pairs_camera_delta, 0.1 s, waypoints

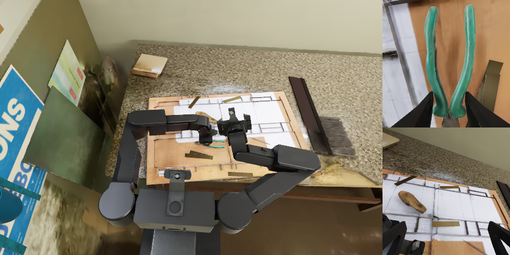R 194 -44 996, 5 -55 83, 96 -19 -19, 100. L 89 80 1187, 17 57 80, -6 82 -57, 39. Camera 1088, 2 -56 -83

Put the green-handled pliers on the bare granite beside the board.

R: grip=-1 | L: position x=+2 y=-7 z=-9 rotation rx=+0.5 ry=+0.8 rz=+0.0 grip=-39
